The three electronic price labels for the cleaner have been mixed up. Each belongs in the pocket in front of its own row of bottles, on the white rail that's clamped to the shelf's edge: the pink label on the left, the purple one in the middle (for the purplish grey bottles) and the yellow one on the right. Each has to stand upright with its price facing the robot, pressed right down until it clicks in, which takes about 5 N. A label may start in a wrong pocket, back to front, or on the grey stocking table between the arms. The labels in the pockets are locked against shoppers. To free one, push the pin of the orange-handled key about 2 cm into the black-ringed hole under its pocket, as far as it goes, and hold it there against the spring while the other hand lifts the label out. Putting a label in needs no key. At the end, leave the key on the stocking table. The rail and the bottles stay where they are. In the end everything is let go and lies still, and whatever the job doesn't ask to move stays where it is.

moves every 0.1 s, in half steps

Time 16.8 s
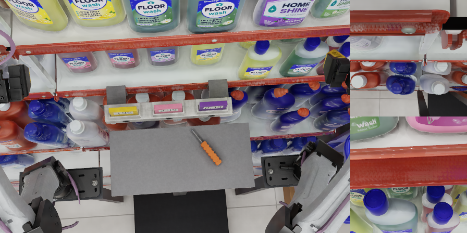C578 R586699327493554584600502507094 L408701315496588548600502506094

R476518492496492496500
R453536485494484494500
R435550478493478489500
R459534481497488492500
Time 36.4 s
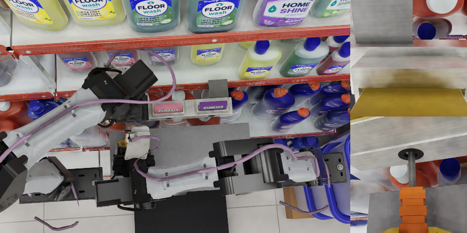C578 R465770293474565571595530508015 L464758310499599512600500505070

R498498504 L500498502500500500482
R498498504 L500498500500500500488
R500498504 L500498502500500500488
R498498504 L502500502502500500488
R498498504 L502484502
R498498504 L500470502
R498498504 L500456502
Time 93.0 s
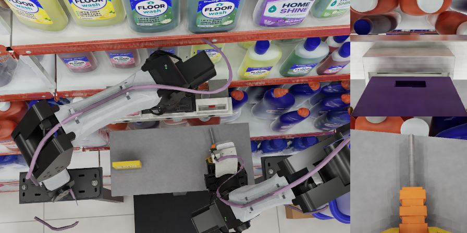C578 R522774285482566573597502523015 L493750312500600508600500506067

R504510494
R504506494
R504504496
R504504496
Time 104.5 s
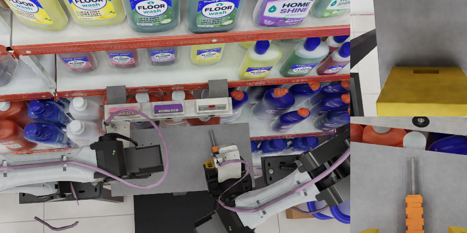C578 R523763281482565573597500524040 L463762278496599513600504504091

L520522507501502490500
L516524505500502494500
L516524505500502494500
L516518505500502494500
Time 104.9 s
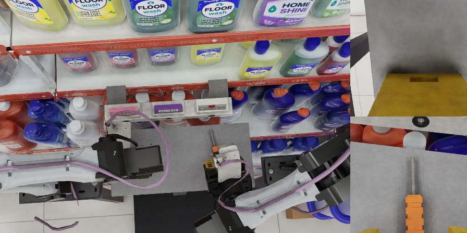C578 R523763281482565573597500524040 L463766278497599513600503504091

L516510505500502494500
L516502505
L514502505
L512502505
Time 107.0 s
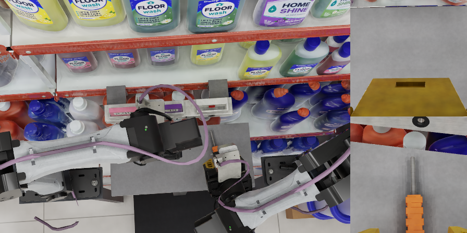C578 R523763281482565573597500524040 L486746287502599514600497504067

L535480518498502506490
L539482523497502508490
L558478532498500506490
L543484523
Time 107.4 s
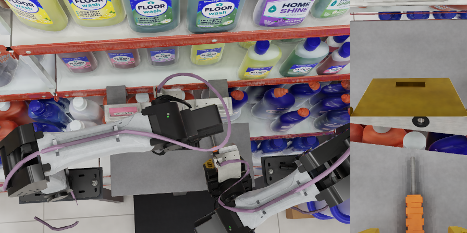C578 R523763281482565573597500524040 L495743292501599514600498505067

L539490523
L540492527498500506490
L558490538
L540494527
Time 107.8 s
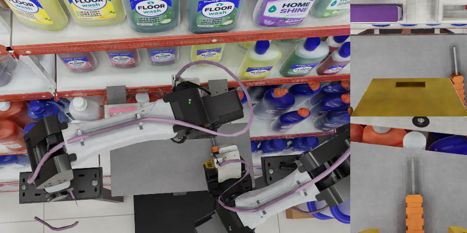C578 R523763281482565573597500524040 L505742298502599514600498505067

L536500528498502506490
L536504532496502506490
L551506542498502506490
L536508530496500506490
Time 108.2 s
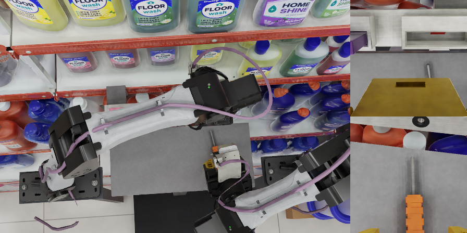C578 R523763281482565573597500524040 L514743305501599515600498506068

L527510522496502506490
L519510517496502506490
L521510519496502506490
L519512519496500506490
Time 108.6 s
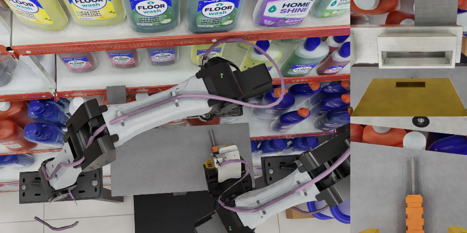C578 R523763281482565573597500524040 L519744310501599515600498505068

L513510513496500506490
L506512506496502504490
L500512504
L498514502
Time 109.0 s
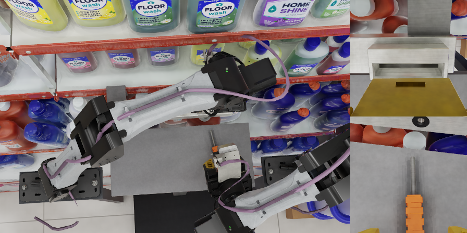C578 R523763281482565573597500524040 L520745313500599514600499505068

L498518500
L500522498
L500524494
L500524494
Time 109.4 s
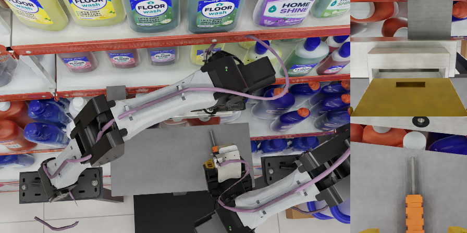C578 R523763281482565573597500524040 L520747313500599514600499505068

L500522494
L498518494
L498516494
L498514494
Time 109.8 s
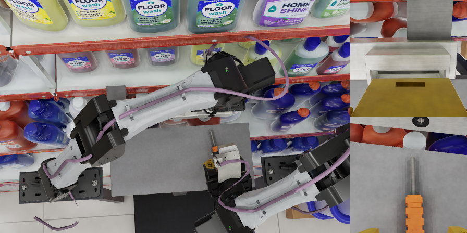C578 R523763281482565573597500524040 L520748313500599514600499505068

L498512494
L498512494
L498510494
L498508494
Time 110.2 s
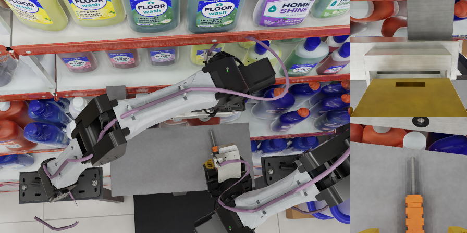C578 R523763281482565573597500524040 L520749313500599514600500505068

L498504494
L498502496
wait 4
L498500502
L498500504
L498502506
L497504508
L497506508
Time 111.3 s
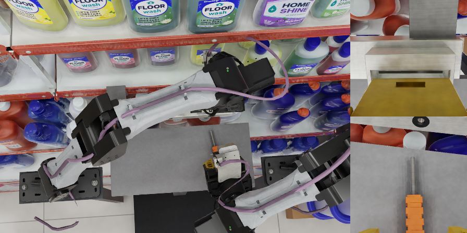C578 R523763281482565573597500524040 L520749313499599512600501505068

L497508508
L502508506
L504510504
L504508504
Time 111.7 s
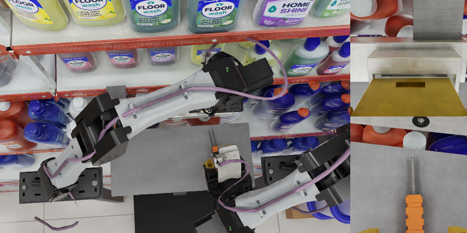C578 R523763281482565573597500524040 L519751313498599512600501505068

L504510504
L502506502
hold
hold
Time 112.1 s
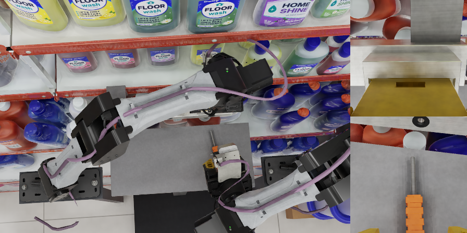C578 R523763281482565573597500524040 L520752313499599512600501505068

hold
L500506502
L500512502
L500520500
L498520500500498500490
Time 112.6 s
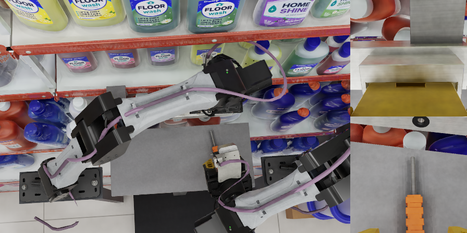C578 R523763281482565573597500524040 L520755313499599512600501504068

L498520500
L498514500
L498512500498498502490
L496514498
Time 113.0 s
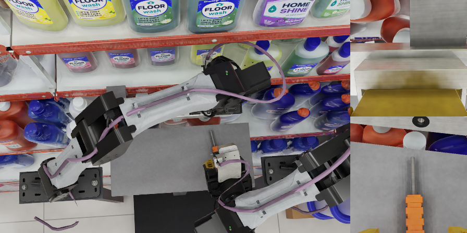C578 R523763281482565573597500524040 L520757313499599512600501504068

L496518498
L496522498
L496522498
L496522498
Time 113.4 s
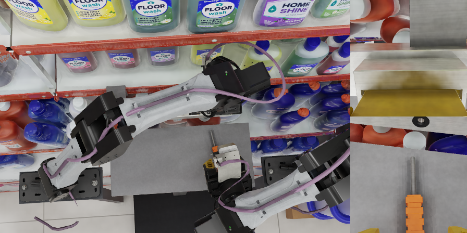C578 R523763281482565573597500524040 L520757313499599512600500504068

L496520498
L494520498
L494522498
L494522498
L494522496
L494522496496498504490
L494522496496498504490
L494522496496498504490
L494522498
L494522498
L496522498
L498508500498498502490
L500496500500498500490
L500496502502498500519
L500496502500498500519
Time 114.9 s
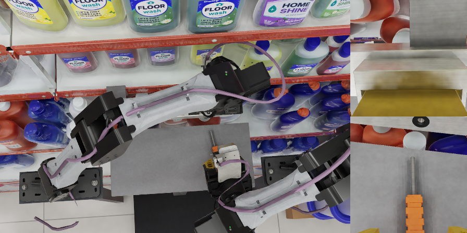C578 R523763281482565573597500524040 L520757313499599512600500504078

L500496502500498500514
L500496502
hold
L500496502
hold
L500496502
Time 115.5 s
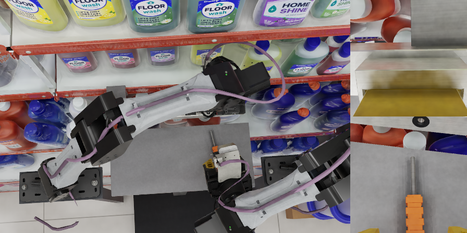C578 R523763281482565573597500524040 L519757313499599512600501504085

L502474502
L502452502
L502434498
L495432490
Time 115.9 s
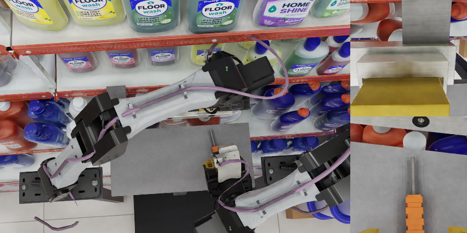C578 R523763281482565573597500524040 L521749314502599514600497505085

L488436471498500506500
L487440455497500508500
L489462459497500508500
L490484467497502508500
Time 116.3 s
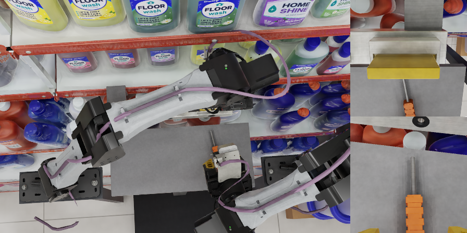C578 R523763281482565573597500524040 L521739311502599513600498506085

L491500479497502508500
L495502490
L499502490
L501502492
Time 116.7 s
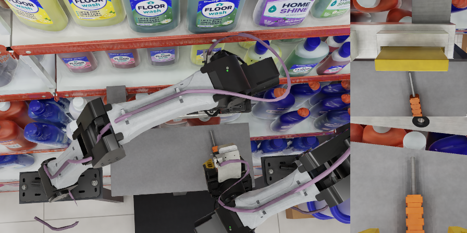C578 R523763281482565573597500524040 L520739310499599512600500506085

L502502494
L502502496
L500502496
hold
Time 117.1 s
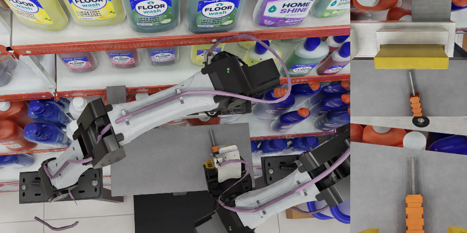C578 R523763281482565573597500524040 L520740309499599512600500505085

hold
hold
hold
hold
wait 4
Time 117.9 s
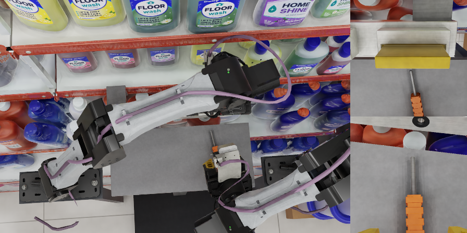C578 R523763281482565573597500524040 L520740309498599512600501505085

hold
hold
hold
hold
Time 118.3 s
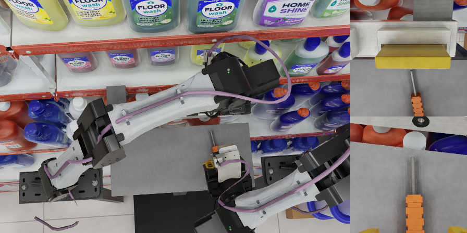C578 R523763281482565573597500524040 L520740309498599512600501505085

hold
hold
hold
hold
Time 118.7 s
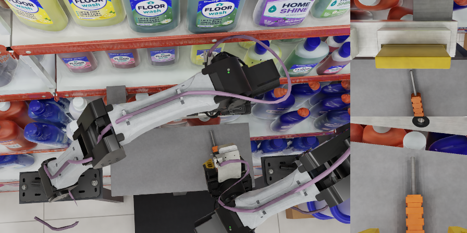C578 R523763281482565573597500524040 L520740309498599512600501505085

done
